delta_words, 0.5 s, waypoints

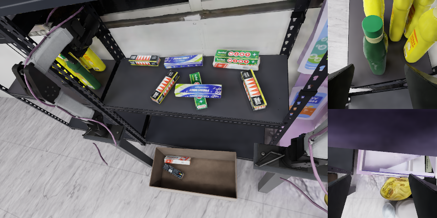R 523 510 208, 21 54 81, 97 -3 -24, 87. L -594 467 669, -86 35 36, 39 0 92, 76. Camera 732, -26 82 51, 95 30 0

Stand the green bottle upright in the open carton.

R right 0 open 1 L left 62 down 14 away 18 tipnear 2 ccw 8 tipright 6
